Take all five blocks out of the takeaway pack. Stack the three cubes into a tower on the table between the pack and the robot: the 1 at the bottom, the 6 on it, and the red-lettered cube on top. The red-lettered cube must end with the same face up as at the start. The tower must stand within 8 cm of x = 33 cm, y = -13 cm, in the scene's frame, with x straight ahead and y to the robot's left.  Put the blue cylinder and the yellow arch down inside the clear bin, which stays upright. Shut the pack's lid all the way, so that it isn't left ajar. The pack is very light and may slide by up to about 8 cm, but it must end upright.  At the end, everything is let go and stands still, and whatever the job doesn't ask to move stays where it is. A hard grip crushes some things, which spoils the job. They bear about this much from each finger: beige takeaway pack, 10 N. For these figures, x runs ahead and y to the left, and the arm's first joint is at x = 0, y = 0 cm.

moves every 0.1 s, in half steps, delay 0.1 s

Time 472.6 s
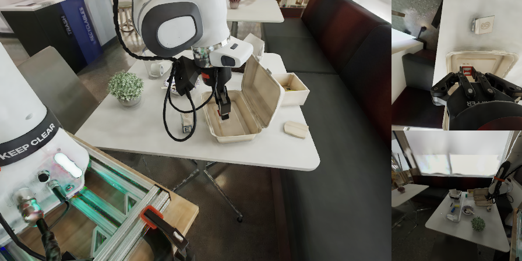C545 R516589361521598501484502599030e450433340

R395462514498486524490
R389476513498484526490
R418482509499488520490
R426484509499490518490
R434484508497490518490
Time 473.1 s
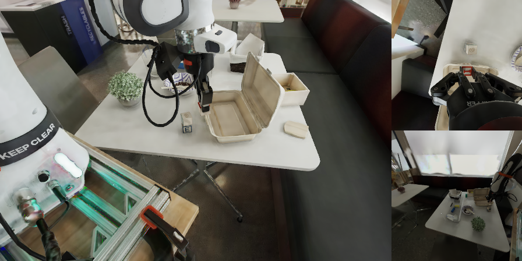C545 R501585363510600500476502597030e440427334

R436484508498490516490
R446484510500492514490
R452488511500494512490
R458490510500494512490
R462492510500494512490
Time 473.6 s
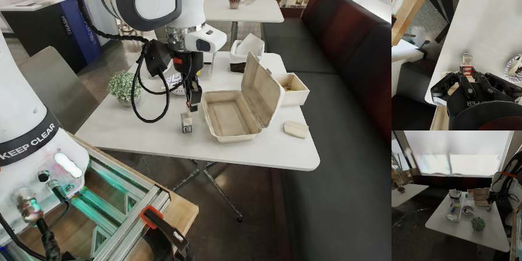C545 R492585364503600498472503596030e437425332

R468492511500494510490
R474496510503496507490
R478500511503496505490
R480506511503496505490
R484504510504496503490
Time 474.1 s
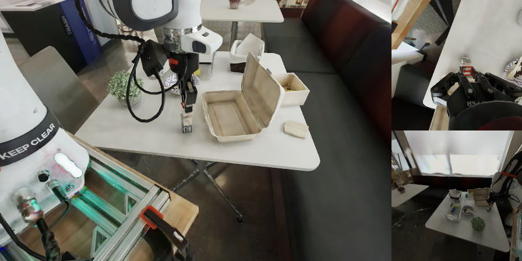C545 R489586364500600498471502596030e437425332

R491504509
R497504506
R501504504
R502502502
R502502502
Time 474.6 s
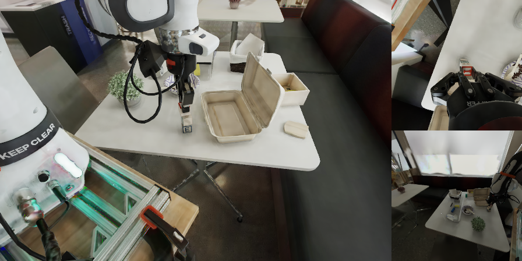C545 R487586365499600498471501596030e437425332

R501500504
R501500504
R501500504
hold
hold
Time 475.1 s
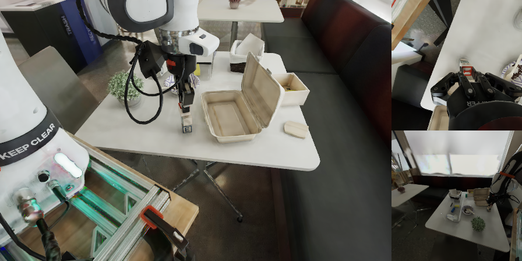C545 R487586365499600499470501595030e437425333

hold
hold
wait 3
R506506503
R508512503
R508514503
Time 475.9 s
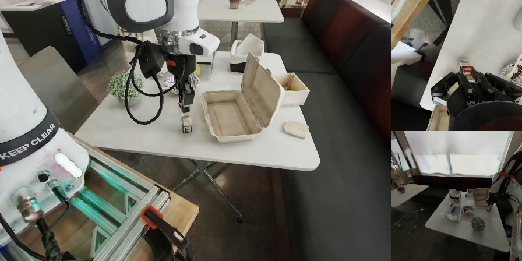C545 R487587365499600499469500595030e437426333

R506518501500500498490
R506520499
R504514499
R504508499
R506504499
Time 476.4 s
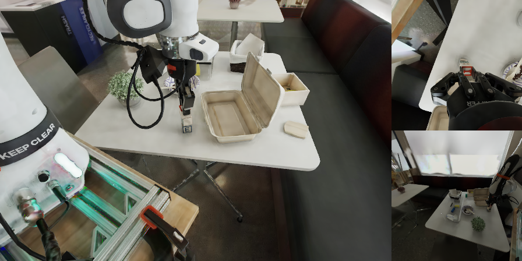C545 R487589365500600500469500595030e439427336

R502504498
hold
hold
hold
hold
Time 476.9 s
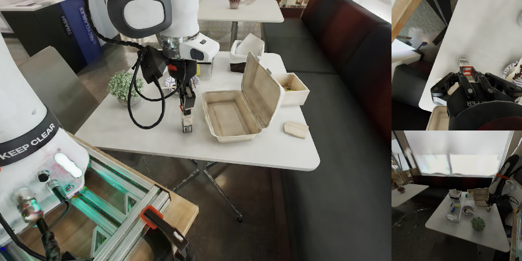C545 R488589365500600500469500595030e439427336

hold
hold
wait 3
R500502498500500500535
R500502498500500500535
R500502498500500500535
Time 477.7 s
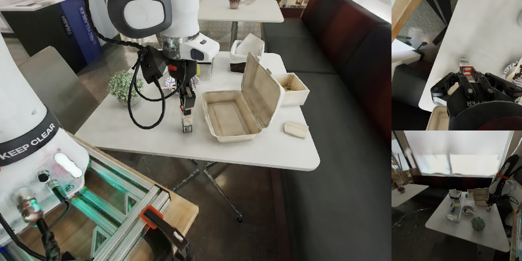C545 R488589365500600500469500595034e439427337

R502500500500500500526
R501496504502500500517
R501494504502500500508
R501494504
R500494502
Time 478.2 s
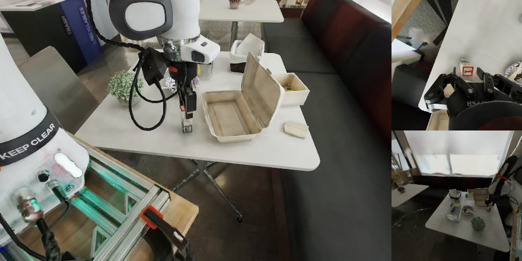C545 R488590365500600499469500595065e440428337

R498494502
R498494500
R496494499
R496494499
R496494499
R492472497
R487450492
R488434488
R485426490
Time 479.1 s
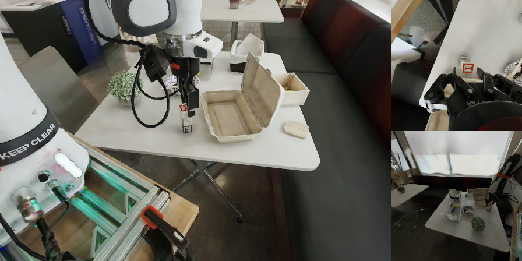C545 R490587365501600499468501595065e438426334

R518420491502510500500
R554416490504516499500
R587416489503518496460
R609418489501518496460
R619420488499518496460
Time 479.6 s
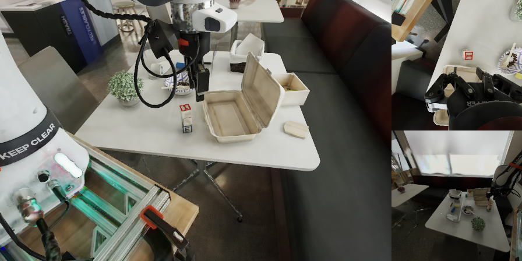C545 R498572364502600502472499596057e433422318

R623424489497518495460
R614436493495516495460
R604446498495514495468
R595458503494512497477
R593470514494508497486
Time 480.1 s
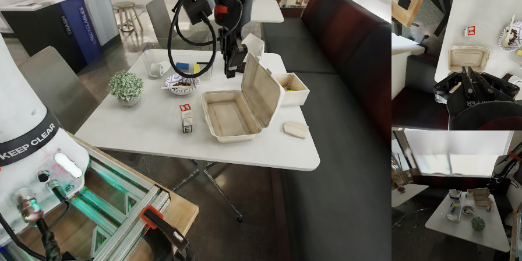C545 R519557363506600504482497598010e433421315

R593482525495506495500
R594490533493504495500
R595498541493502495500
R594504549493500495500
R588506556493500495500
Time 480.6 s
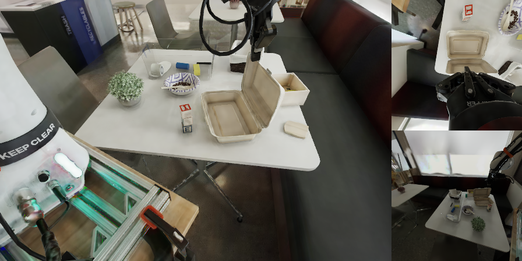C545 R535550367511599505485496599000e437423321

R566512545492500497500
R558514541492500497500
R553514535494500499500
R549512534494500499500
R546512531
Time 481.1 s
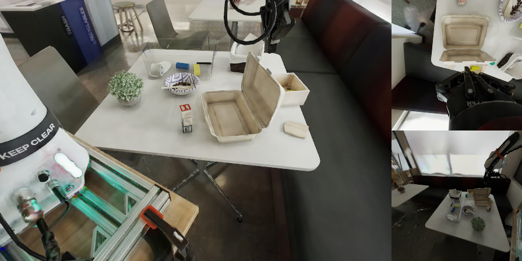C545 R546549375515599505485498599000e442426330

R538512528494500499500
R533514525
R527514522
R525514520496500501500
R522514518
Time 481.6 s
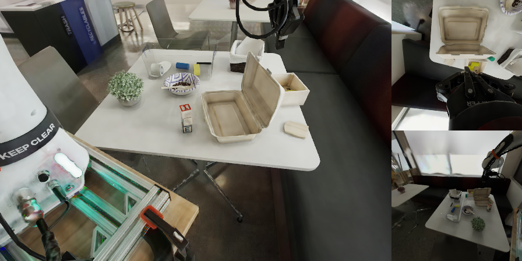C545 R551548378517598504485499599000e444428334

R520516517
R520516517498498500500
R516516517
R512516514
R510516512
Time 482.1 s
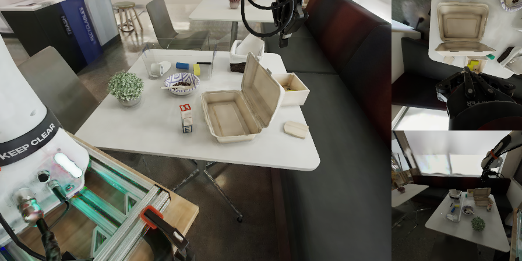C545 R554548379517598504485499599000e445429335

R508516511
R508516511
R507516509
R505512507
R504506503
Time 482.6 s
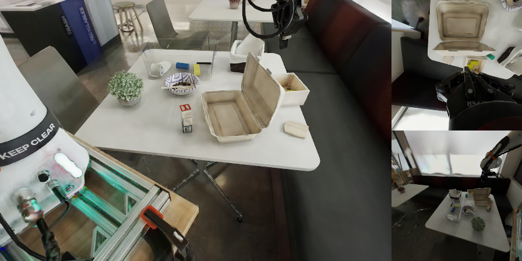C545 R554549381517598503485499599000e446430337

hold
R500496500
R498496500
R496496499
R496496499
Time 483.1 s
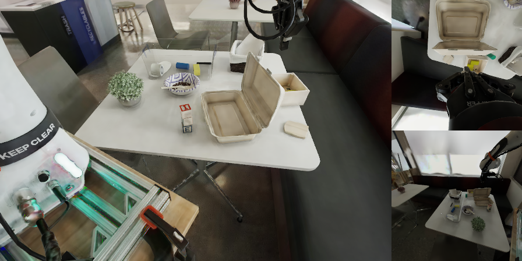C545 R555550381517598503485500599000e447431338

R496496499
R496496499
R496496499
R496496499
R496496499
R500526498
R504558499500500498500
R507574497
R513596496499498494500
R517608495497496491500
R513594494497496491500
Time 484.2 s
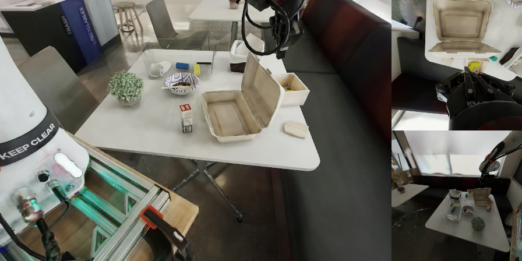C545 R555558381517598504484499599000e450433341

R509576495497498493500
R493552495
R479534493
R451528488500498500500
R426526484499500506500
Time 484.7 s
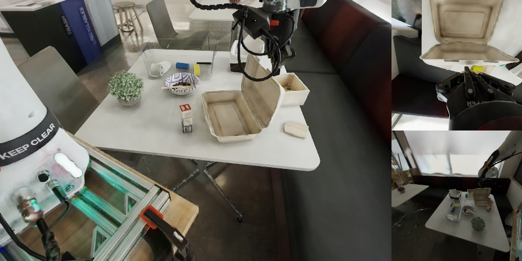C545 R554569380518598503483500599000e453437345

R416520483499500508500
R411520486501500506500
R409522486501500504500
R411534484501502506500
R413542485501502506500
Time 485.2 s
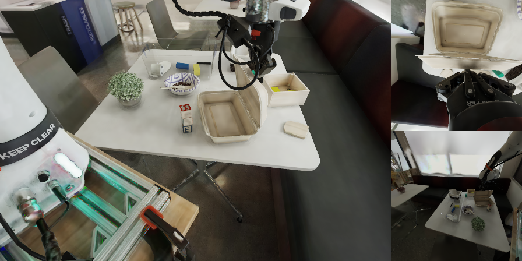C545 R541575378513599502482500598000e451435344

R426550484499502508500
R439548487499502508500
R455542489499502508500
R471540489499500506500
R480538487497500506500
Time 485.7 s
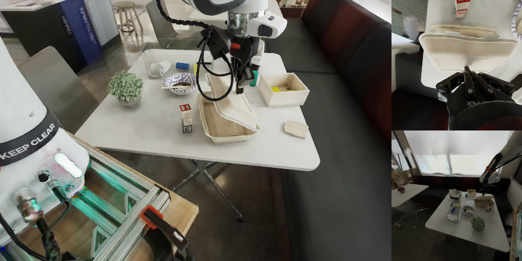C545 R529582377506600502483499599000e450435344

R486538486
R488536488497500504500
R489534490497500504500
R491532491497500504500
R493532491497500504500
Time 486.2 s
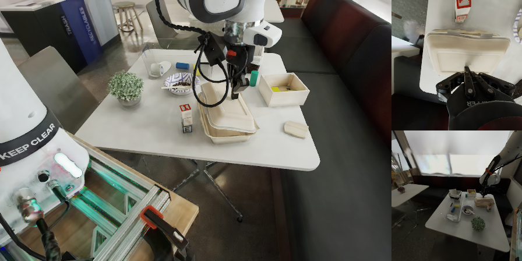C545 R526586376502600501483499599000e451436345

R493532491497500506500
R497528493
R501522494
R503516496
R504514499
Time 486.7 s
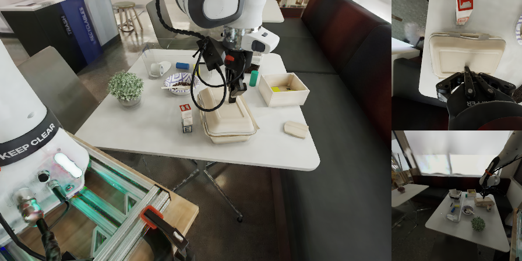C545 R524589375500600500483500599000e453437346

R504512499
R504512499
R504510499
R502506498
hold
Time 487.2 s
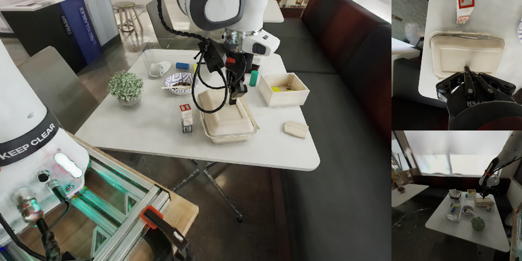C545 R524590375500600500483500599000e454438347

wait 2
R500502500
R500506500
R500506500
R500506500
R500506500
R500506500
R500506500
R500506500
R500506500
R500506500
R500506500
R500506500
R500506500
R500506500
R500506500
R498462498
R496420497
R491376495500500500540
R481340491500502498540
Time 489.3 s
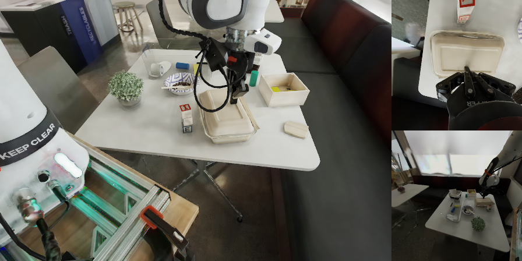C545 R525588375499600499482501598002e453437346

R473350492502502498540
R465378489502504500540
R460424484502504502540
R464460482500504502540
R470480483500504500540
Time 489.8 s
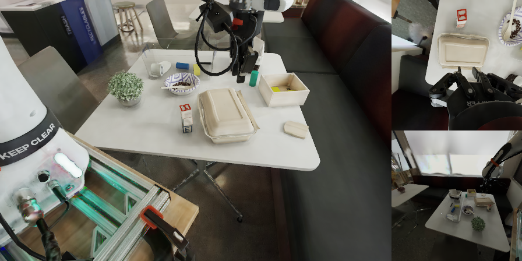C545 R526568376500600501481499598044e444428335

R476486484498504500540
R478486486498504500531
R481484489498504498522
R483482491500504498513
R486484496
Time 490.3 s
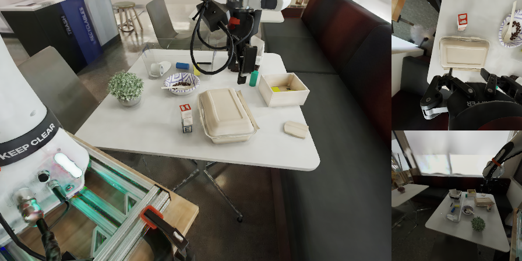C545 R524568374500600499482501598086e443427334

R492490497
R498496498
hold
R504504501
R506504501
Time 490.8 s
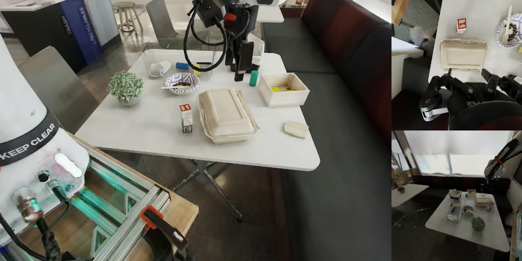C545 R522566373500600500484500599088e441426331

R506504503
R506504503
R506504503
R506504503
R506504503
R506504503
R506504501
R506504501
R504502503
R504500503
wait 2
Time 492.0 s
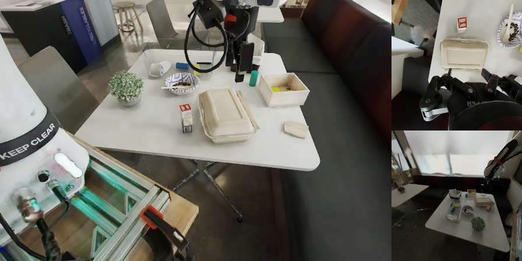C545 R522566374500600500484500599088e441426331

hold
hold
hold
hold
hold
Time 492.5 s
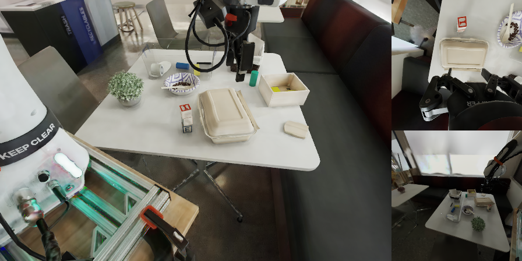C545 R523566374500600500483500599088e441426331

done
